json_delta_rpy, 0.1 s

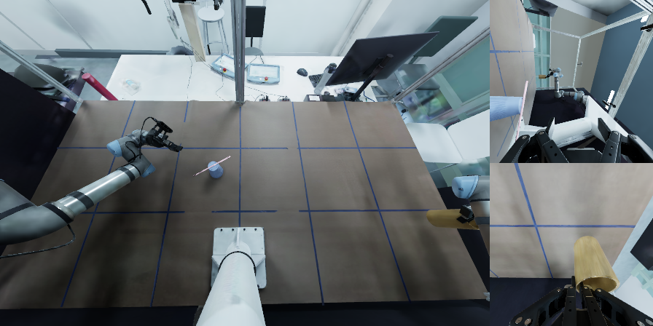R 152 -960 203, -57 1 -82, -1 -100 0, 9. L 508 293 244, -34 -87 35, 12 33 94, 87. Camera 191 -23 818, 35 -2 -94, -2 -100 1

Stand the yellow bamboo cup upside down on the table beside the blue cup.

{"right": {"position": {"x": 24.6, "y": 16.4, "z": -4.1}, "rotation": {"roll": 1.8, "pitch": -1.6, "yaw": 0.6}, "grip": 0.00}}
